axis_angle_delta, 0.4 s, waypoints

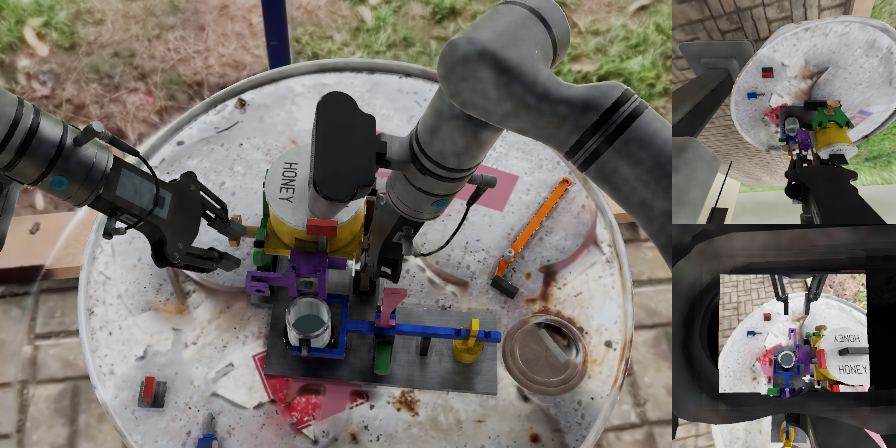R 394 12 126, 1 25 -97, 100 -2 1, 0. L 374 145 191, -3 -70 -71, 100 -4 0, 27. Camera 12 29 846, 51 2 -86, 4 -100 0

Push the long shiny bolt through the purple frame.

right position: 0.0 0.7 -0.1; rotation: -0.40 -0.92 -0.07 0.2
left position: 0.0 0.0 0.0; rotation: 0.00 -0.74 -0.67 0.1; gripper: 2.7
